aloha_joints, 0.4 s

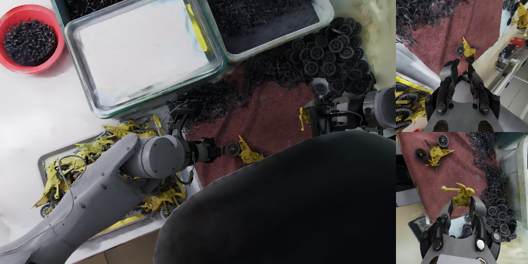R joints 25 24 -48 -127 -67 -43 12, 245 -291 113, 28 53 -80, 96 -23 19, 38. L joints 43 -57 -18 -110 -2 32 -50, 254 -48 96, -10 -61 -79, -33 -72 60, 17. Camera 194 29 944, 14 -6 -99, -37 -93 0
[0.759, -0.996, -0.317, -1.912, -0.040, 0.561, -0.864, 0.14, 0.443, 0.422, -0.839, -2.213, -1.169, -0.756, 0.218, 0.32]

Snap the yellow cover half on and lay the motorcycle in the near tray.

[0.887, -0.972, -0.387, -1.936, -0.098, 0.346, -0.719, 0.15, 0.398, 0.432, -0.882, -2.125, -1.310, -0.662, -0.197, 0.27]
